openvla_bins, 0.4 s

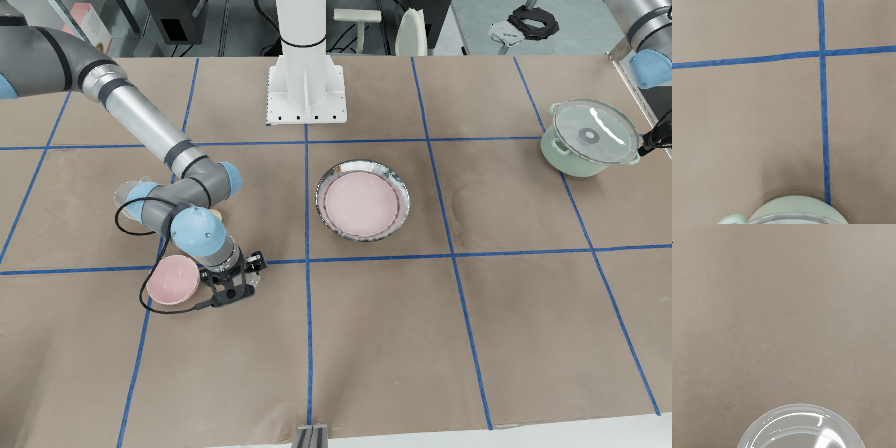R -241 136 797, -4 41 91, -94 30 -18, 80. L 764 -168 736, 6 36 93, -100 2 5, 87. Camera 807, 3 -41 -91

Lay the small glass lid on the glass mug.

128 127 124 128 128 128 226 128 128 128 128 128 128 253
